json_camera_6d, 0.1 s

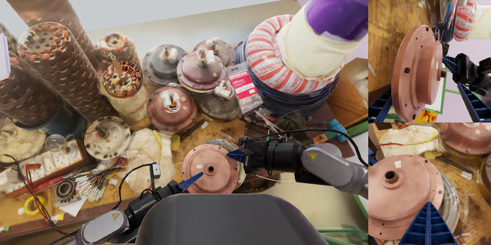R 162 115 740, -69 9 72, 26 -89 37, 0. L 39 195 712, 80 -39 45, 22 -51 -83, 101. Camera 808, 0 -38 -92
{"right": {"position": [0.162, 0.115, 0.740], "rotation": [-0.676, -0.441, -0.591, 0.263, -0.893, 0.365], "gripper": 0.000}, "left": {"position": [0.039, 0.195, 0.712], "rotation": [-0.553, -0.768, 0.323, 0.223, -0.511, -0.830], "gripper": 0.101}}

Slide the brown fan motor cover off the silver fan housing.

{"right": {"position": [0.155, 0.125, 0.737], "rotation": [-0.683, -0.441, -0.583, 0.258, -0.892, 0.371], "gripper": 0.000}, "left": {"position": [0.039, 0.195, 0.712], "rotation": [-0.553, -0.767, 0.325, 0.223, -0.512, -0.830], "gripper": 0.101}}
